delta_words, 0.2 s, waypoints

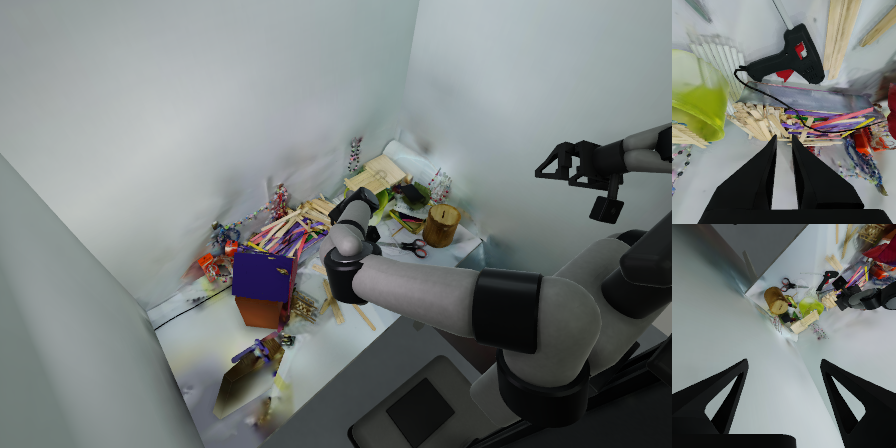R 450 517 535, -34 82 45, -94 -34 -9, 89. L 9 824 663, -39 87 30, -64 -1 -77, 18. Camera 955, 1 78 62, 100 -1 0

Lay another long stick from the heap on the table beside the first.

L left 1 up 3 away 26 tipaway 1 ccw 1 open 1
